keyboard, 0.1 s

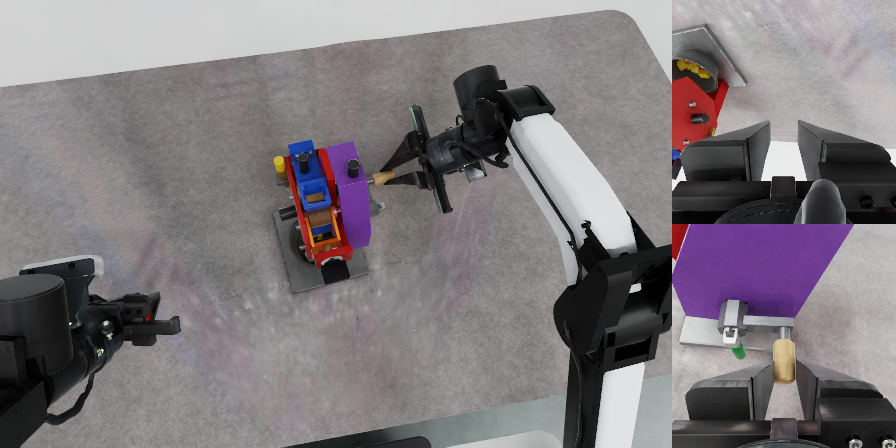R 85 620 344, -73 68 0, -25 -27 93, 18. L -238 540 125, 13 80 59, -99 14 3, 22. Camera 748, 0 92 39, 100 0 0

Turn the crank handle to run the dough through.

R> d1 f12 s3 x18
